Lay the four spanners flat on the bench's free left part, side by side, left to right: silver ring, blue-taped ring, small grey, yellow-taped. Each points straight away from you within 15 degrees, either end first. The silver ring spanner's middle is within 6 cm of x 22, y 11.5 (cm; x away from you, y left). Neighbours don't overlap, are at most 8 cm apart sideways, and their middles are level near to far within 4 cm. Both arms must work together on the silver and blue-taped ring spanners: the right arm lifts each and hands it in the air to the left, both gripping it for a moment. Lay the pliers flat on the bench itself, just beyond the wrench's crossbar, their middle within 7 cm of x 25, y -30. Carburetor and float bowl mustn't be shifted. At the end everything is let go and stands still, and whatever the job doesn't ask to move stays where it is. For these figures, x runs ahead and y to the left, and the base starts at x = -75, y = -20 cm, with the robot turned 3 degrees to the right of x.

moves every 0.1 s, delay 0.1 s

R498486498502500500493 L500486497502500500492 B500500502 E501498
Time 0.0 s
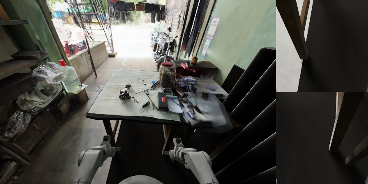C536 R568717338502589546600498501119e556607224 L452712343501587550600497502119e441607224 E500536

R495472495505500500493 L499473494504500500492
R492454489508500500481 L499456487507500501480
R489442484509499500485 L499445482508500501485
R488435482510499500477 L498439479509500501476
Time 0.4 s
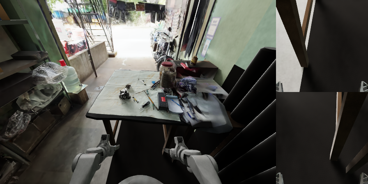C536 R566703337501584554600498501099e555604215 L452698341501582557600498502098e441605215 E500536

R488434481510500500486 L497437478509501501485
R489434481510500501478 L496436480509501501476
R491433483510499501486 L497436482509501501485
R496432484510500500481 L495435487508500501482
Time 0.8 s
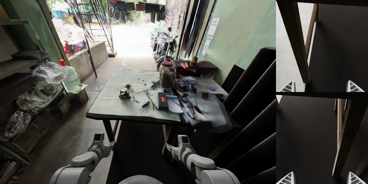C536 R561676332500575566600499501067e554597196 L451672335501573568600498501064e440599198 E500536

R500431484509502499489 L494434492508500501491
R507431484508503499484 L493434498508500501485
R510432484507504500490 L494434500508500500491
R512439485506504500487 L495439501507500500488
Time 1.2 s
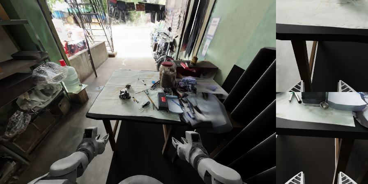C536 R562647328502565576600499499043e553587182 L448645334500565576600500501042e440593189 E500536

R511444486506503500492 L496445502507500500493
R507462490504502499494 L497462501505500500494
R506476493 L499477500
R502489497 L500491499
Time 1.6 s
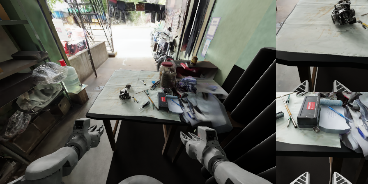C536 R566628324505560580600499495030e552579175 L447626334499558581600500501031e439593188 E500536

R501497498 L501496501
Re499496497
Re499496497
hold
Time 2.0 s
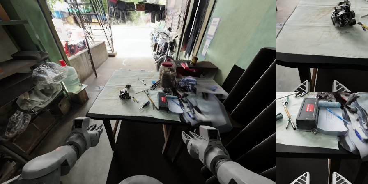C536 R566626323506560580600498495030e552579175 L446624334499558581600500501030e439593189 E500536

R498500499
hold
hold
hold
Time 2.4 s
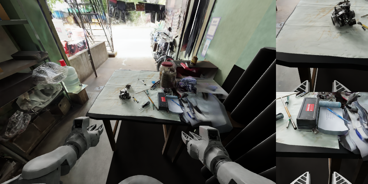C536 R566626323505560580600498495030e552579175 L447624334499558581600500501030e439593189 E500536

hold
B504501503
B509503506
B514504508
B518506509
B520507509
B521508509
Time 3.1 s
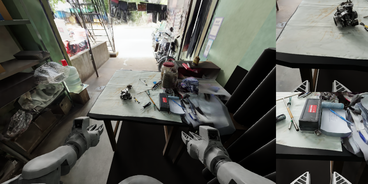C537 R569627329505560580600498495030e555579180 L449624340499558581600500501030e442593194 E500536

B521508509
B521508509
B521508509
B521508509
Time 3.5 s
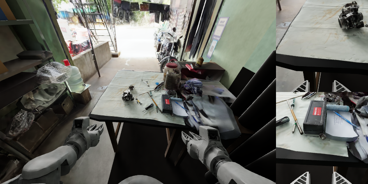C536 R564624328505560580600498495030e550576179 L445622340499558581600500501030e438591194 E500536

B521508510
B521508509
B521508509
B521508509
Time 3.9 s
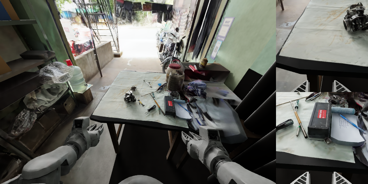C536 R562625325507560580600498492030e544578177 L443623340501558581600500498030e432592194 E500536

B521508509
B521508510
B521508510
B521508510
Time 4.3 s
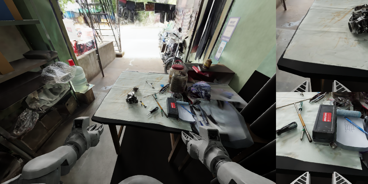C536 R564627327505560580600498495030e551579178 L445625338499558581600500501030e438594192 E500536

B521508509
B521508509
B521508509
B521508509
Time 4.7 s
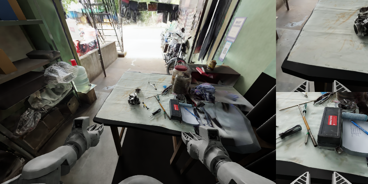C536 R566627326505560580600498495030e551579178 L446625338499558581600500501030e439594192 E500536

B521508509
B521508509
B521508509
B521508509
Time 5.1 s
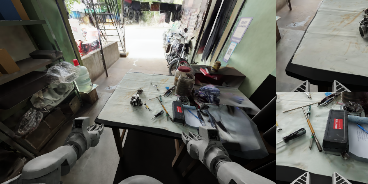C537 R566625328505560580600498496030e553577179 L447623338499558581600500502030e441592192 E500536

B521508509
B521508510
B521508510
B521508510
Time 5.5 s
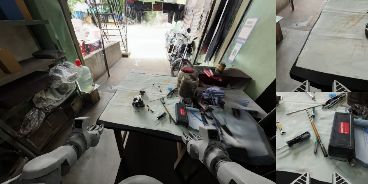C536 R565626334505560580600498496030e552578185 L446624345499558581600500502030e440593199 E500536

B521507509
B521507509
B521507509
B521508509
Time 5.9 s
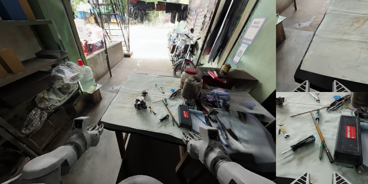C536 R565629327505560580600498496030e552581178 L446626338499558581600500502030e440595192 E500536

B521508509
B521508509
B521508509
B521508509
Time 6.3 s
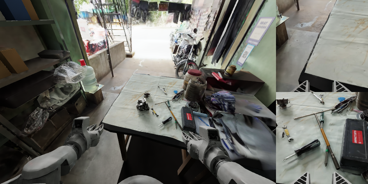C535 R561628331506560580600498494030e546580183 L442626343500558581600500500030e434595197 E500536

B521508509
B521508510
B521508510
B521508509
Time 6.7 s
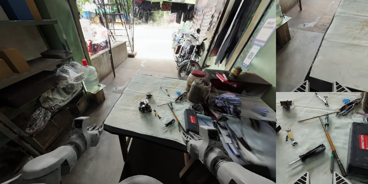C537 R564626325505560580600498495030e550578176 L445624336499558581600500501030e438593191 E500536

B521508509
B521507509
B522507509
B522507509
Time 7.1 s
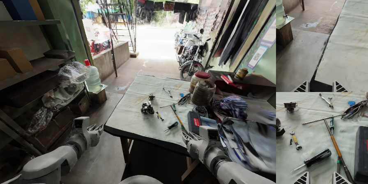C536 R566628327504560580600498496030e553580178 L447626338499558581600500502030e441595192 E500536

B522508509
B521508509
B521508509
B521508510
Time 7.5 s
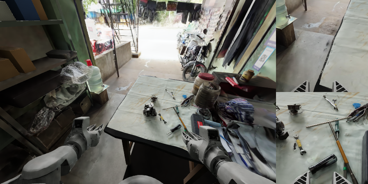C536 R563627327505560580600498495030e550579179 L444625339499558581600500501030e437594193 E500536

B521508510
B521508510
B521508509
B522508509
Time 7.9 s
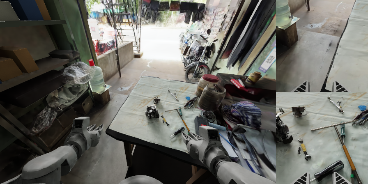C536 R567626327505560580600498495030e553578178 L448623338499558581600500501030e441593192 E500536

B522507509
B522507509
B521507509
B521508509
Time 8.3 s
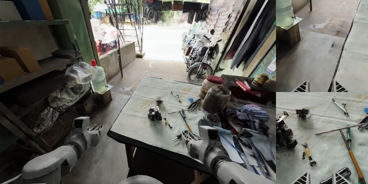C536 R565626326505560580600498495030e551578177 L446624337499558581600500501030e438593192 E500536

B521508509
B521508510
B522508510
B522507510
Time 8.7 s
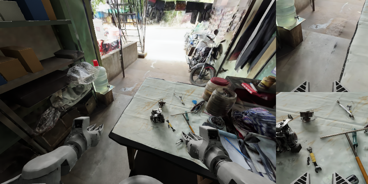C536 R567626328505560580600498496030e554578180 L447624339499558581600500502030e441593193 E500536

B522507509
B521507509
B521508509
B521508509
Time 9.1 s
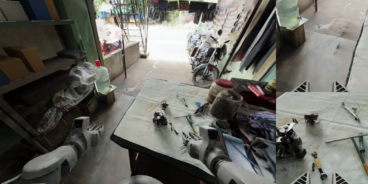C537 R564626327505560580600498495030e551578178 L445624338499558581600500501030e438593192 E500536

B521508509
B522508509
B522507509
B522507509
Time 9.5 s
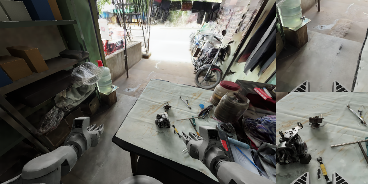C537 R566632324506560580600498494030e552585175 L447630336500558581600500500030e439599190 E500536

B522507510
B521508510
B521508510
B521508509
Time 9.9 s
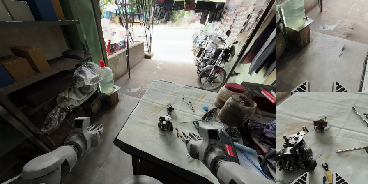C537 R564626327505560580600498495030e550578179 L445624339500558581600500501030e438593194 E500536

B517506506
B512504504
B508503502
hold
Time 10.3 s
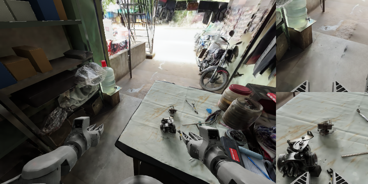C537 R567629331505560580600498495030e553581182 L448627342499558581600500501030e441596196 E500536

hold
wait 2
R505510502499498500500
R509520504498495500500
R516534508496491500495
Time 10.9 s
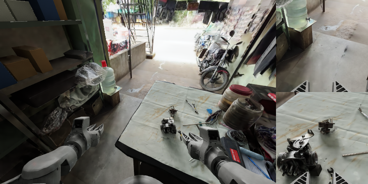C537 R563629322504561579600498497030e549580174 L443624333500558581600500501030e435593188 E500536

R519543511494489501495
R520546512494488500495
R519543512495489500500
R515530510496491500500
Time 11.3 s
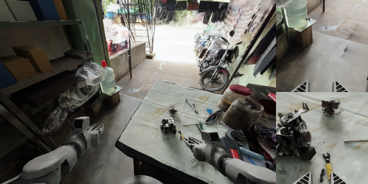C537 R570647324492567574599499512023e559590183 L443624333500558581600500501030e435593187 E500536

R511520508497494500500
R506508505
R503501503
R501498503
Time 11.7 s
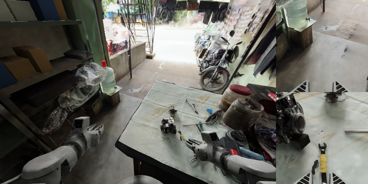C537 R573654326487570570598500519022e567593188 L443624333500558581600500501030e435593187 E500536

R502498503
R501498502
R501498502
hold
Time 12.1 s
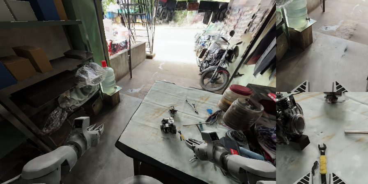C537 R573654327486570570598500519022e567594188 L443624333500558581600500501030e435593187 E500536

hold
hold
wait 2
R499505511
R498511522
